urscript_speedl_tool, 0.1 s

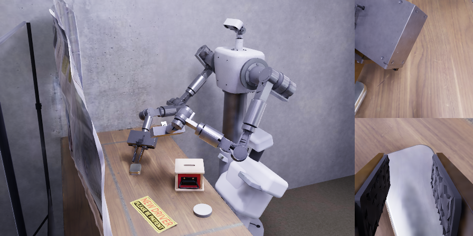R -231 857 1650, -22 66 -71, -95 1 30, 26. L -90 698 1647, -29 50 81, 94 0 33, 82. Camera 924, 0 34 94, 100 0 0

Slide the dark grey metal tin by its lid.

speedl(in_tool([-0.044, -0.014, 0.048, -0.05, -0.02, 0.01]), a=5) # right
rq_move(186) # right
speedl(in_tool([0.000, 0.000, 0.000, 0.00, 0.00, 0.00]), a=5) # left
rq_move(37) # left
